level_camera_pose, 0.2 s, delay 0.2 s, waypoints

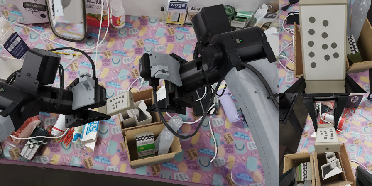R 26 541 233, -74 67 -5, -7 0 100, 72. L -86 622 228, 80 60 7, 8 1 -100, 42. Camera 811, 0 92 40, 100 0 0
R506635308426567495493500600072 L478656307580560507508501400042

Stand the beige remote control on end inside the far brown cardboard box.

R506635308426567495494501600071 L480654306582556509510503400000
